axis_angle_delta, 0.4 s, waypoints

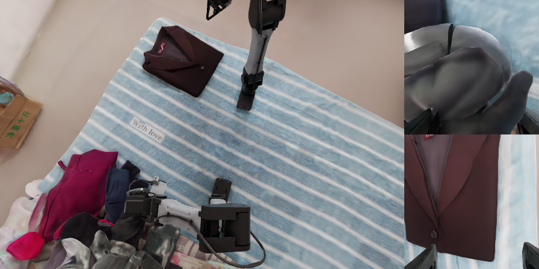R 258 -502 367, 41 31 -86, -22 -88 -42, 69. L 283 362 236, 36 23 -90, -93 6 -35, 61. Camera 99 181 1073, 6 -20 -98, -96 -29 0

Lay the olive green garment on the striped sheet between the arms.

right rotation: 0.93 0.09 -0.36 0.1; gripper: 7.0
left position: -2.3 -2.2 6.9; rotation: 0.15 0.85 0.51 1.1; gripper: 2.0
